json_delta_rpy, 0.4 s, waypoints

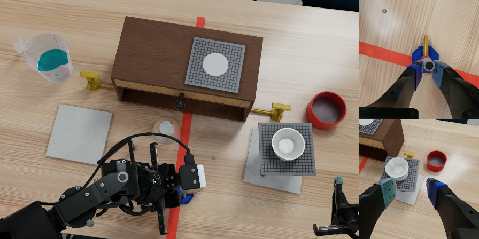R 223 -272 250, 83 22 -50, 25 -97 0, 35. L 196 -13 51, 14 -47 -87, -96 -29 0, 11. Camera 66 -31 899, 31 5 -95, 16 -99 0

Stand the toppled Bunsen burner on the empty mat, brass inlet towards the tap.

{"right": {"position": {"x": -0.1, "y": 0.2, "z": -0.2}, "rotation": {"roll": 0.1, "pitch": 0.0, "yaw": 0.0}, "grip": 0.39}, "left": {"position": {"x": -0.3, "y": -0.9, "z": 38.3}, "rotation": {"roll": -0.3, "pitch": 0.0, "yaw": 0.1}, "grip": 0.00}}
